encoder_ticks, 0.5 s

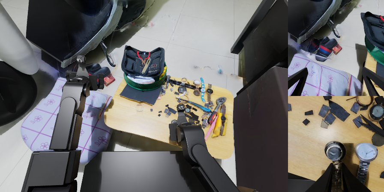R joints 12 9 29 -105 -1 -27 69, 383 -123 44, 37 1 -93, 5 -100 1, 16. L joints 6 -11 0 95 2 0 -44, 601 277 163, 84 10 -54, 1 -99 -16, 99. Torso joints 249. Base. Camera 218 27 626, 51 0 -86, -1 -100 0
2184,2152,2375,852,2031,1736,2833,16,2112,1926,2047,3132,2067,2049,1545,99,249,0,0,2048

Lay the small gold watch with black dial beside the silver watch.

2181,2149,2373,896,2007,1740,2799,0,2112,1926,2047,3132,2067,2049,1545,99,249,0,0,2048
